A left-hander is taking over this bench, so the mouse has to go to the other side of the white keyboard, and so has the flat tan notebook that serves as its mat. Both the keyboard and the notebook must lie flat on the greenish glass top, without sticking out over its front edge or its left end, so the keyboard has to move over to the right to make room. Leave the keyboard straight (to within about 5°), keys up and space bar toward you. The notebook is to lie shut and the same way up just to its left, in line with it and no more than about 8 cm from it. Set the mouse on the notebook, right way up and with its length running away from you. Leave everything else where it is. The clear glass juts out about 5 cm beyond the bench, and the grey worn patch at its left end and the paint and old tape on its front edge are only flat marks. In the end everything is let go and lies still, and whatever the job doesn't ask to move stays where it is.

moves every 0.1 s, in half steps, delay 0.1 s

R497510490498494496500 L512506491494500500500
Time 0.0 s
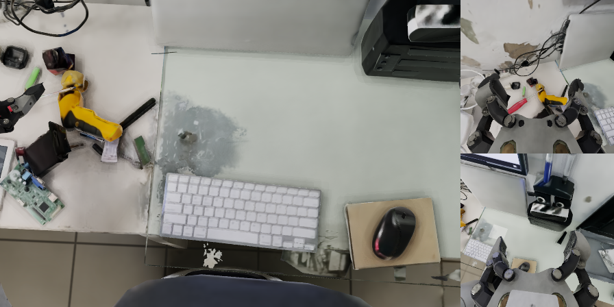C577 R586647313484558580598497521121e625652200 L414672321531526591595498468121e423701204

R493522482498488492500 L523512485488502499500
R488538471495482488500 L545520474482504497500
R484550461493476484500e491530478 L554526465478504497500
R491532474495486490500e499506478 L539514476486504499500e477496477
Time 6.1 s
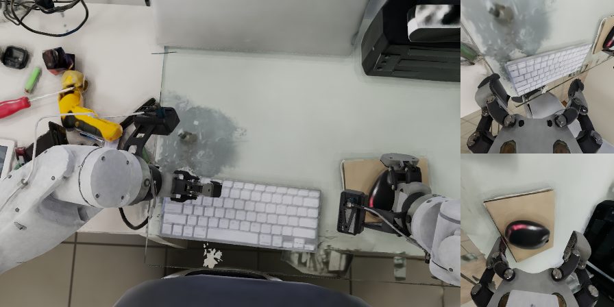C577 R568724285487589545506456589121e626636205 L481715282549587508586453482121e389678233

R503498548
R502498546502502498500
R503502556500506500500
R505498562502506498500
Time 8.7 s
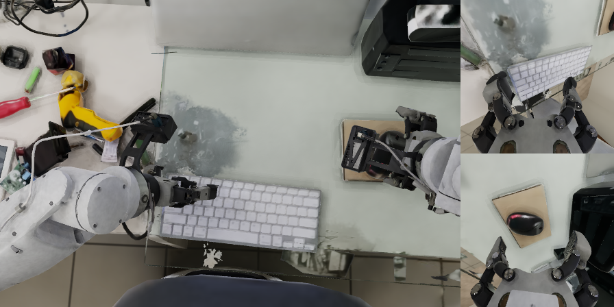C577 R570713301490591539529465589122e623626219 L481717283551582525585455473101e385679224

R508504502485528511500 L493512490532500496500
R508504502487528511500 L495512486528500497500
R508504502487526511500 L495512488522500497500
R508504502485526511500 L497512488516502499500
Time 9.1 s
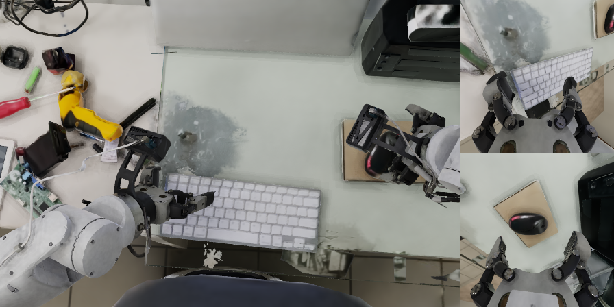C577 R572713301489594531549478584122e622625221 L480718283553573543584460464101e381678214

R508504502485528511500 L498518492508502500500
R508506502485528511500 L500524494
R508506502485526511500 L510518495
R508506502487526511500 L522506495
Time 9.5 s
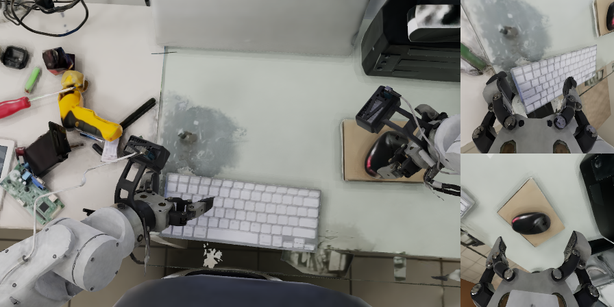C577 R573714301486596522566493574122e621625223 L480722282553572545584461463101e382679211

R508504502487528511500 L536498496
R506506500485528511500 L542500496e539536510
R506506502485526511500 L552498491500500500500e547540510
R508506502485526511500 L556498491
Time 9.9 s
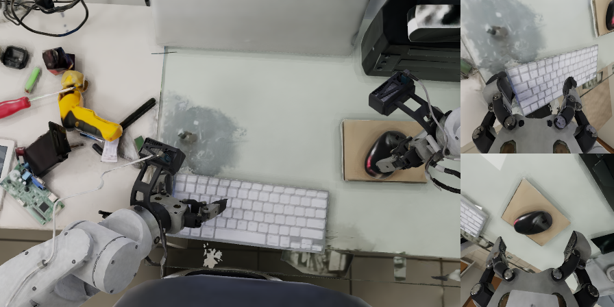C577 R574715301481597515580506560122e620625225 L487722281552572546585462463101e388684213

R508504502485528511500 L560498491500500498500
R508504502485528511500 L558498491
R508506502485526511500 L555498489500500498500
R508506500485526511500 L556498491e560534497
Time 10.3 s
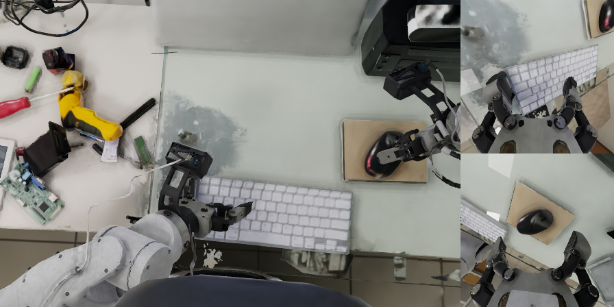C577 R576715301476596510588518543122e620626227 L497722280552572546585462464102e396690216

R508506500485528511500 L556500491500500498500e566536491
R508506502487528511500 L557502489
R508506502485528511500 L554502491498498500500
R508506500485528511500 L556498491e566524495
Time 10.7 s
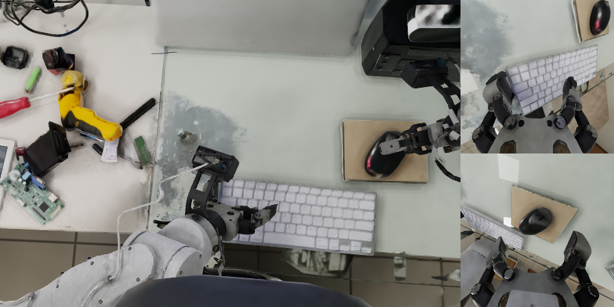C577 R577715301468595505593530522122e619627227 L508722279552572547585461465102e407696216

R508506500487524511500 L558498491e571526480
R506506500487522511500 L557502489
R506506500490518507500e496498506 L554502491498498498500
R506506500492514504500 L554500491e565514479
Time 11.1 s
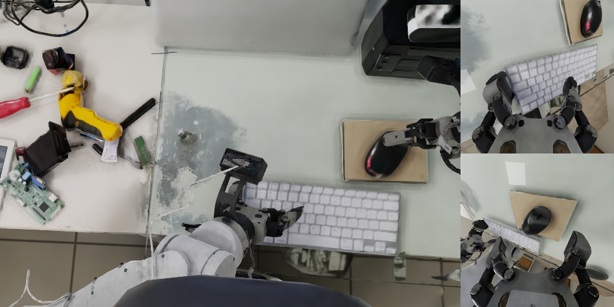C577 R578716301461592502592539503122e619628228 L519722278551572547586461466102e420700215

R504504500496506500500 L552500493e568514468
R504502500 L548502491
L518490495
L496476496e521502479
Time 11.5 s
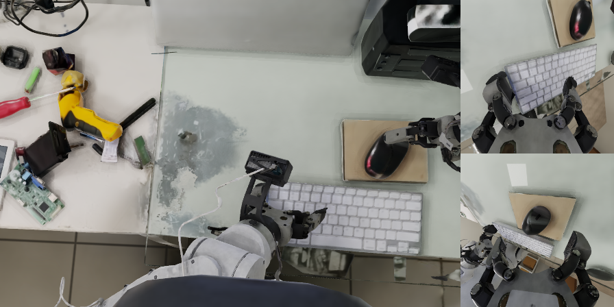C577 R578716301460592502592540498122e619628228 L528722276551572546586461466102e431702212

R502504500 L490478503e522504467
L496482498492498498500
L494482498488498501500
L496472506492498498500e528500501
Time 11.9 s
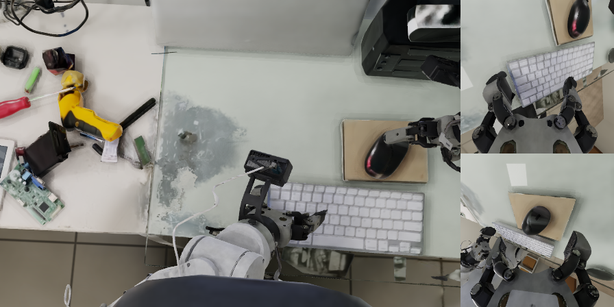C577 R578716301460592502592540498122e619628229 L527718276551574544586460468101e434702210

L496478506492498500500e530500490
L498484500492498498500
L498486502494500498500
L496486502494500500500
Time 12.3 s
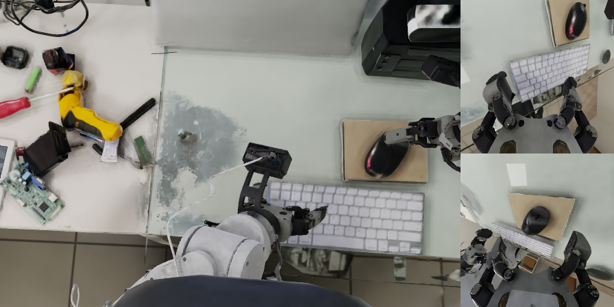C577 R578716301461592502592539498122e619628229 L526715276550577540586458471101e439702210

L496482504496500500500e524498497
L496486504e523498489
L500494500
hold
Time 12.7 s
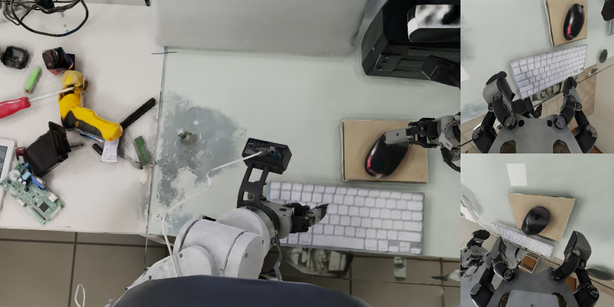C577 R578716301461592502592539498122e619628229 L526712276550578537586458472101e442702210

hold
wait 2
R500514500 L474492507
R502528498 L451486513
R502530496 L435482517
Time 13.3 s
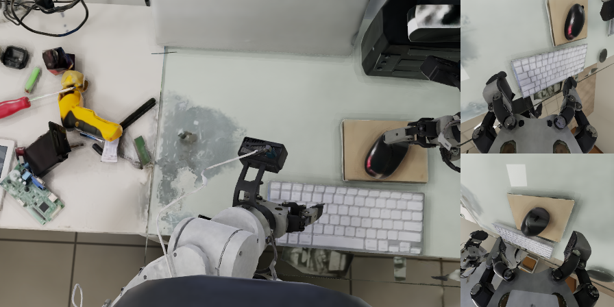C577 R578718301461592502592539498122e619628229 L523711277551578537586458472101e439701211

R502524496 L433480518e388484584
R500520498500502500500 L427476526e396476574
R500518498 L427474526
R500516498 L427476524
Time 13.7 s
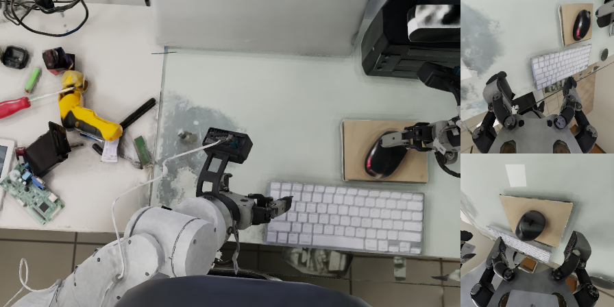C577 R579723301461592502592539498122e618629230 L509708279551578536586457472101e422699221

R498514500 L429478522e431476518
R498508500 L457486514e453480519
R492502498 L455484518
R484500501 L443480515
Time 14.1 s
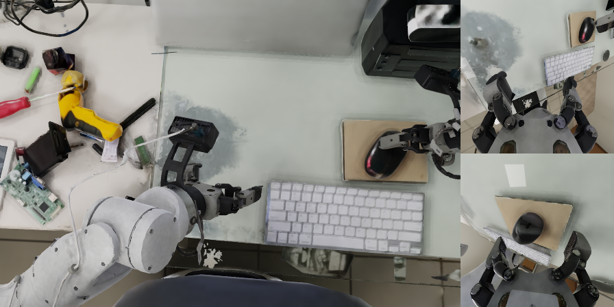C577 R579725301461592502592539497122e618630231 L497704282551578537586457471101e409695223

R478500499 L427478520
R484498499e494490508 L457488512e452476509
R480498501e494488508 L457488514e446470511
R476496503 L441484517
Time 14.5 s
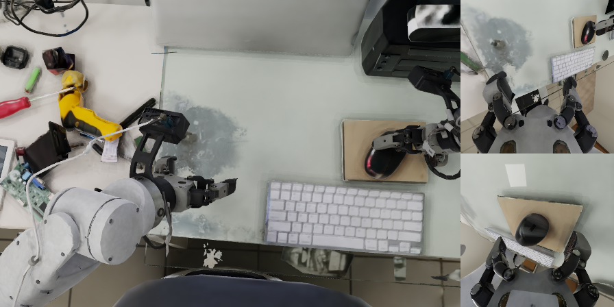C577 R576726301461592502592539497122e617629232 L488701285551578536586457472101e402692222

R470496502500502502500 L427478524
R478496499 L457488514e456470500
R470496502 L457488516e452464505
R456496502500502502500 L441484519
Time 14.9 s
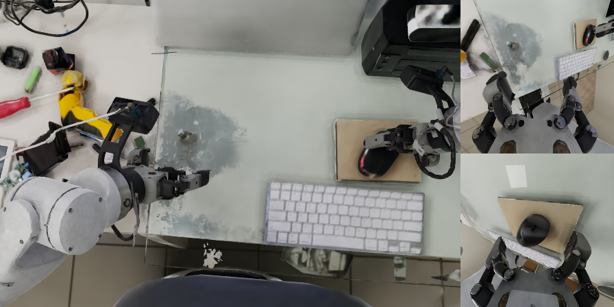C577 R571726301461592503592539495122e617629233 L476698287551578536586457471101e391686221

R444496501500504502500 L427480526
R464498498 L455490516e462466496
R458496498 L455490518e458458498
R446498503500502502500 L439486521
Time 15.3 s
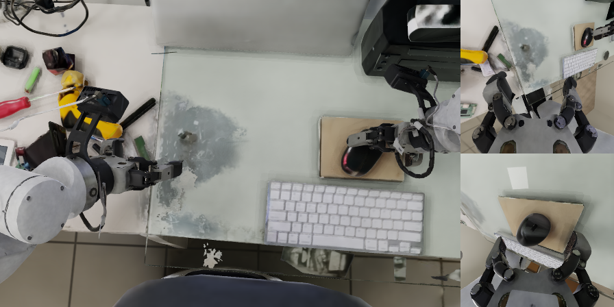C577 R564726302461592504592539493122e615628236 L466694291551578536585457471101e384680219

R430496502500502502500 L427482530
R458498498e485488519 L455490516e468464494
R456498498e481488523 L455490518e462454494
R448498505 L439488521
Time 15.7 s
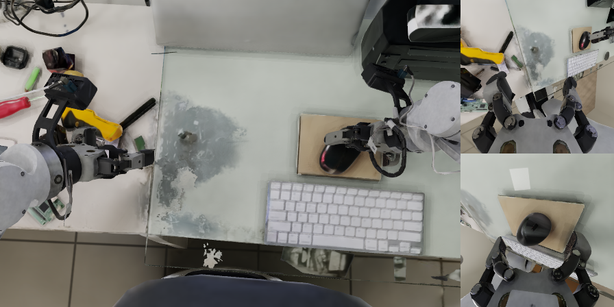C577 R554726302461592505592539491122e612627240 L456691294551578537585457471101e377673216

R432496504500500502500 L427482530
R458496500 L457490518e474460495
R458498500 L457490518e470450494
R446500503 L439488521
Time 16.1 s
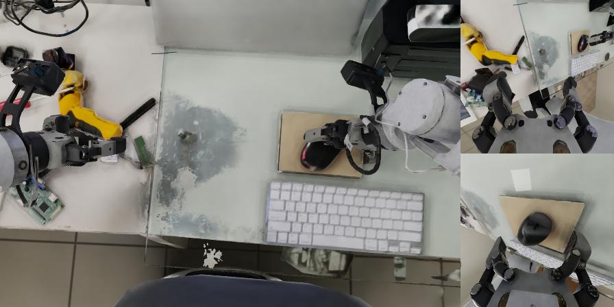C577 R545726303461592505592539491122e609627243 L447688298551577537586457471101e373666215

R430498502498500502500 L427482530
R456498500e475488523 L457490518e482462495
R458498500e473486523 L457490516e478454495
R452498507 L441488519
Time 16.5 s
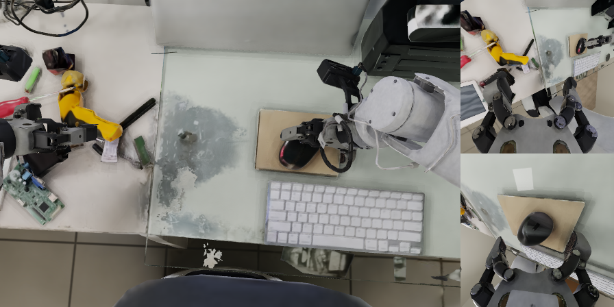C577 R535726304460592504591540490122e604627249 L436685302551577537586457471101e369659213

R436496507 L429482528
R428496508 L439484525e486460499
R424498506 L449486521e484452499
R434496503500496500500 L457492514
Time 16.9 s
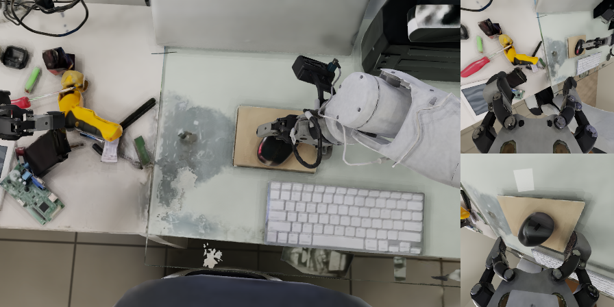C577 R521726306461592505591539490122e595626255 L424682307551578537586457471101e366653212

R436498503e449490529 L478496509
R430498508e444488531 L494500502
R440496507502496500500 Le492470498
R440496507500494500500 Le492464498
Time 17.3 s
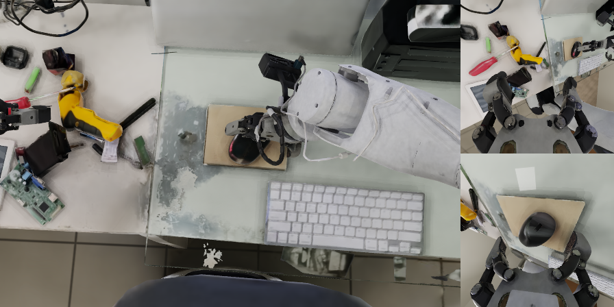C577 R510726307461592504592539492122e587626260 L421681308551577538586457472101e365649211

R432498506 L494502500
R448498501
R460498500500498502500e464488510
R460498502500498502500e459484512
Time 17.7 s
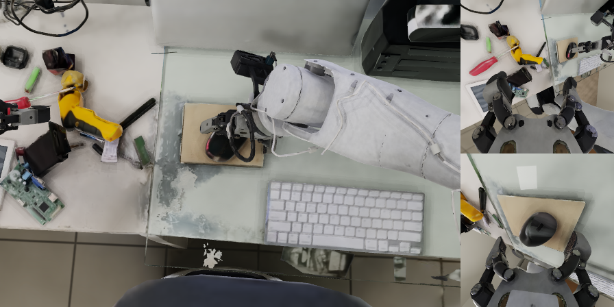C577 R499726308461592503592539494122e579626264 L421681308550578537586458472101e364646211

R476484501 Le494474500
R500472502500502498500 Le494474500
R506478504
R498482502498512492500
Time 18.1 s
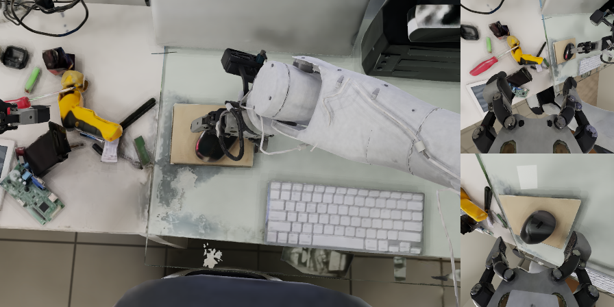C577 R496723308462592503592538494122e574623265 L420681308550578537586458472101e363643211

R496482498495522484500
R488480497495524482500e462472504
R486486497493526482500e452472505
R490492501493528478500
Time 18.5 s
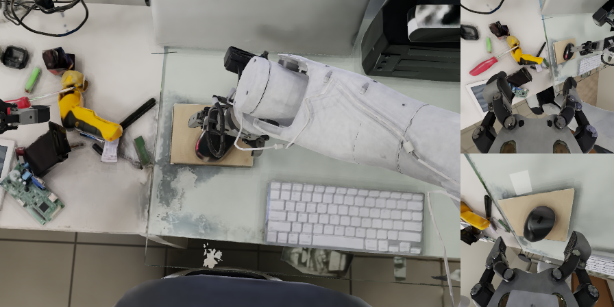C577 R496721307473596504593527477122e570620265 L421681308550578538586458472101e363643211

R492494500495528478500
R486494499495526482500 Le498486502
R484498495491526482500e430476498 Le498486502
R484500497491526482500e416468494
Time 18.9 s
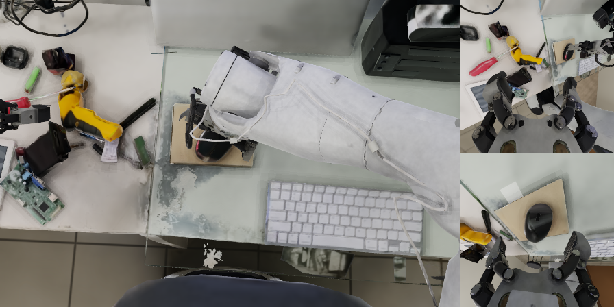C577 R495721306489599502589511456122e560619266 L421681308551578538586458472101e363642211

R494496508497526478500
R498496506499520484500
R494496502499512490500
R498496502498506494500e463482490
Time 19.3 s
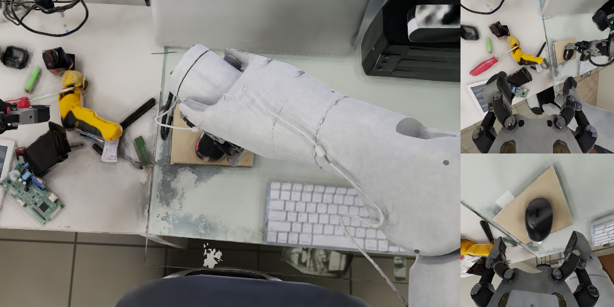C577 R493721305501600499581499442122e548615265 L421681308550578538586458472101e363641210

R498496504e476482491
R504494508
R500496504
hold
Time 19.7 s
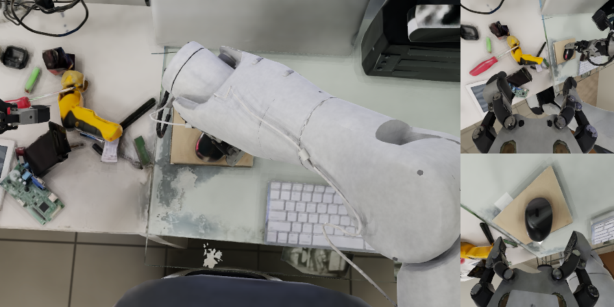C577 R493720305503600498580497441122e543614264 L421681308550578538586458472101e363641210

hold
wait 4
R504514502500500500463
R508528504500502500463
R510536501500502500475
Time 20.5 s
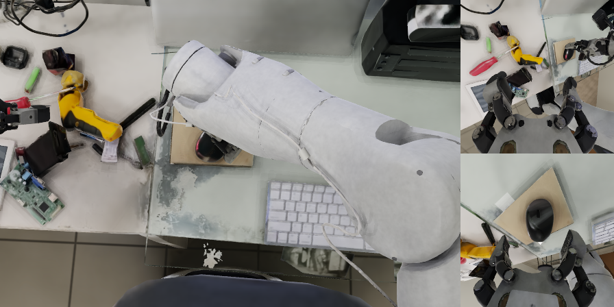C577 R493721306502600499580497440100e543614264 L421681308550578538586458472101e363641210

R508532502500500500493e484506499
R506526502e480502497
R506512502502500498460
R502504502500502500460
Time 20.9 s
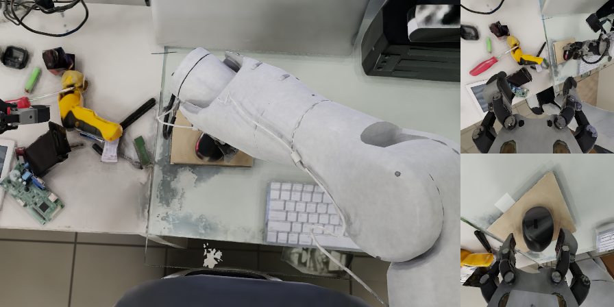C577 R494727306502600499580497440072e541616264 L421681308550578538586458472101e363641210

R502500500500500500460
R502502500500500500460
R502502500500500500460
R500500500500500500460
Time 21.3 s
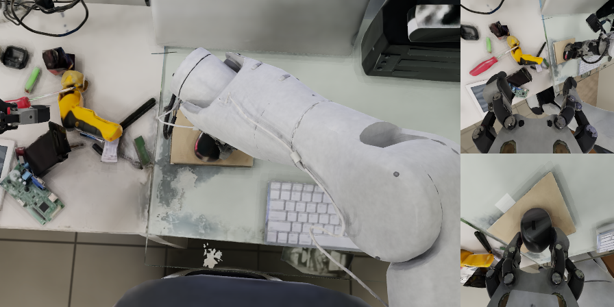C577 R494727306502600498580497440057e541616264 L421681308550578538586458472101e363641210

R496494502
R490488503
R486484505
R482482505
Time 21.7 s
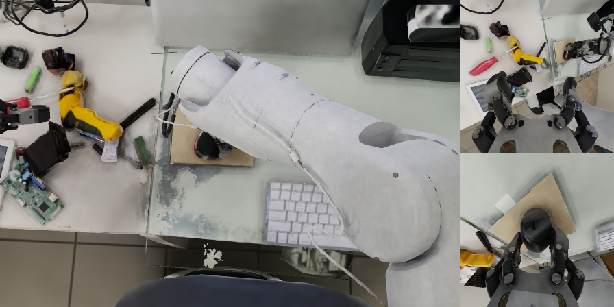C577 R494725307503600498580497439057e540616264 L421681308550578538586458472101e363641210

R488488503
R492494500e488492495
R496496500e490494497
R500498502
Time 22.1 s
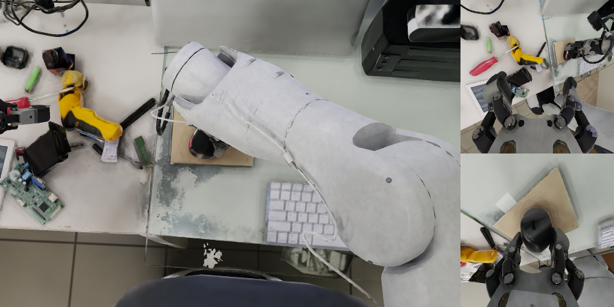C577 R492724307502600498580497440057e539615264 L421681308550578538586458472101e363641210

hold
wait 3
R500498500500468500490
R500498500500434500490
R498502496498424500490
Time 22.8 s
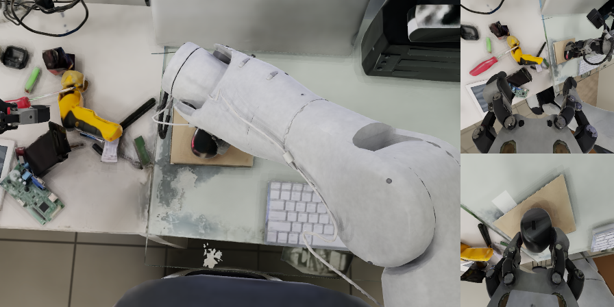C577 R492723308503600500589497454057e539615263 L421681308550578538586458472101e363641210

R498504494498424500490
R502508498500458498490
R504510502500490498490
R502510500
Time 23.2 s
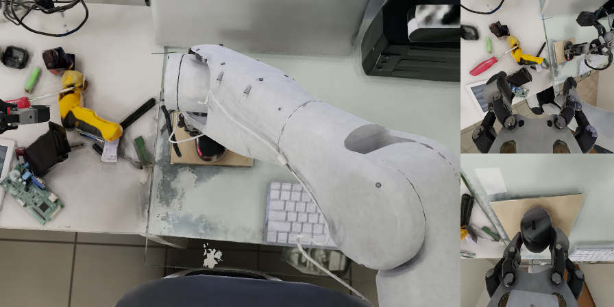C577 R492724308503600500600497492057e537615263 L421681308550578538586458472101e363641210

R500514496
R500516498
R500514498
R500508498e508510506
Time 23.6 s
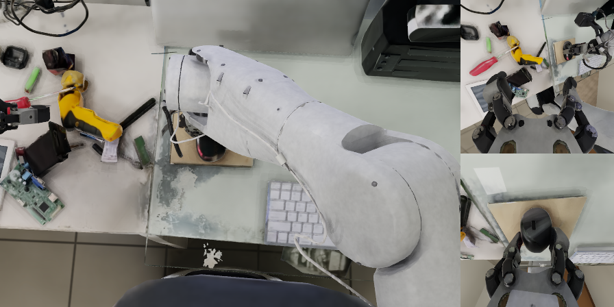C577 R492726308503600500600497492057e537616263 L421681308550578538586458472101e363641210

R500504498e510508503
R498504496
R498504498
R500504496
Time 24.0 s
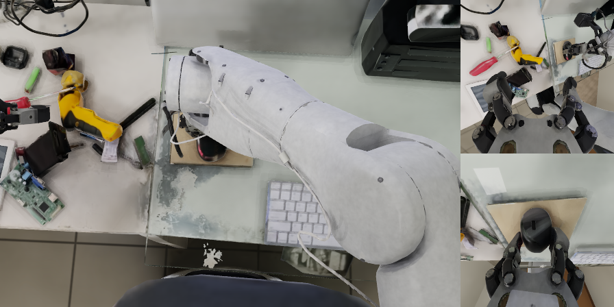C577 R492727308503600500600497492057e538617264 L421681308550578538586458472101e363641210

R500502498
hold
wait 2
R500500500500500500528
R500500500500500500528
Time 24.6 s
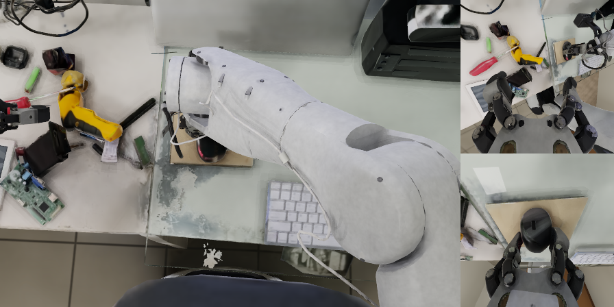C577 R492727308503600500600497492060e538618264 L421681308550578538586458472101e363641210

R500500500500500500524
R500500500500500500506
hold
hold
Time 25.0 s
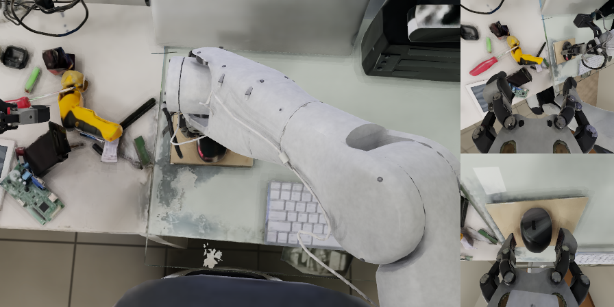C577 R492727308503600500600497492084e538617264 L421681308550578538586458472101e363641210

hold
R500478500500492502536
R500456500500484504536
R500454506498476506524
R500468506498468506506
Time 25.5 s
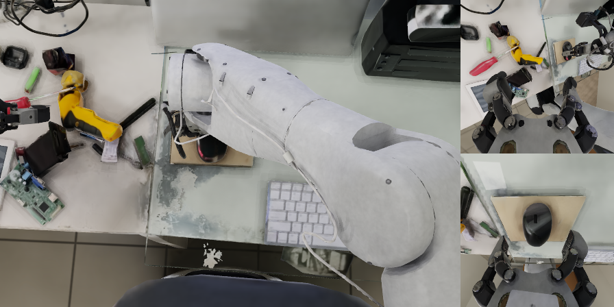C577 R491722307500600499600500501116e539614263 L421681308550578538586458472101e363641210

R502484506498466506500
R504490506496464506500e520508507
R504494508496464506500e525516511
R496498502497466510500
